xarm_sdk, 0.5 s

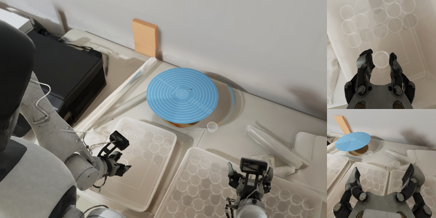R 439 -471 218, 94 24 -24, 24 -97 0, 120. L 346 -48 50, 62 -19 -76, -28 -96 0, 43. Camera -66 -405 1108, 54 25 -81, 41 -91 0
right.set_servo_cartesian([438.8, -471.4, 217.7, -179.4, -75.8, 13.5])
right.set_gripper_position(850)
left.set_servo_cartesian([345.8, -48.4, 49.6, 179.7, -40.6, -16.2])
left.set_gripper_position(302)

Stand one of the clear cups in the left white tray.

right.set_servo_cartesian([438.9, -471.4, 217.7, -179.6, -75.8, 13.7])
left.set_servo_cartesian([343.9, -48.3, 28.6, 179.9, -40.5, -16.3])
left.set_gripper_position(252)
